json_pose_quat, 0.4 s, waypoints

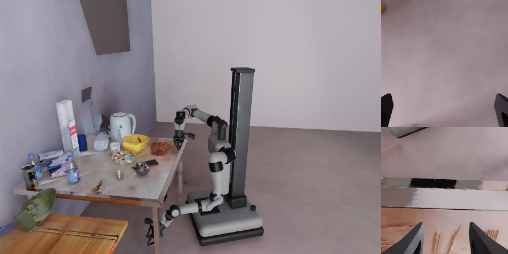R 327 -26 68, 1 1 -100, 33 95 1, 39. L 589 276 -406, 73 14 -67, -2 -98 -22, 89. Base. Camera 631 1607 825, -21 -91 -34, -97 23 0
{"right": {"position": [0.327, -0.026, 0.068], "rotation": [0.003, 0.165, 0.986, 0.004], "gripper": 0.039}, "left": {"position": [0.589, 0.276, -0.406], "rotation": [0.098, -0.911, 0.052, -0.397], "gripper": 0.089}, "base": [0.000, 0.000, 0.000]}

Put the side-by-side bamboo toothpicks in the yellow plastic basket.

{"base": [0.019, 0.007, -0.004]}
